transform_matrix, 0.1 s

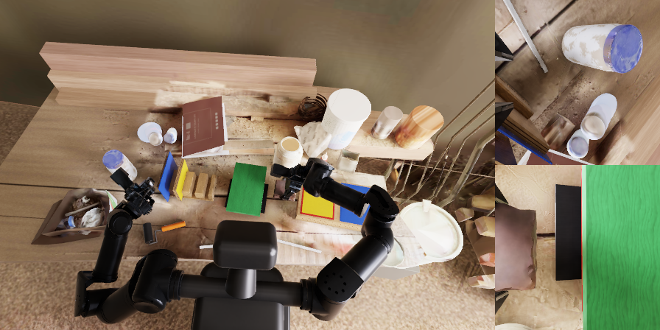R 476 -154 80, 4 34 -94, 100 -10 1, 78. L 403 435 192, 64 26 -72, 63 -71 30, 44. Camera -81 -14 1292, 49 2 -87, 7 -100 1
right matrix: 0.091 0.995 0.040 0.476 0.934 -0.099 0.343 -0.154 0.345 0.006 -0.939 0.080; gripper: 0.078
left matrix: 0.435 0.634 0.639 0.403 0.653 -0.711 0.260 0.435 0.619 0.304 -0.724 0.192; gripper: 0.044

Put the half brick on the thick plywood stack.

right matrix: 0.093 0.995 0.032 0.474 0.934 -0.098 0.343 -0.158 0.345 -0.002 -0.939 0.037; gripper: 0.037
left matrix: 0.402 0.575 0.713 0.371 0.719 -0.681 0.144 0.372 0.567 0.454 -0.687 0.179; gripper: 0.038
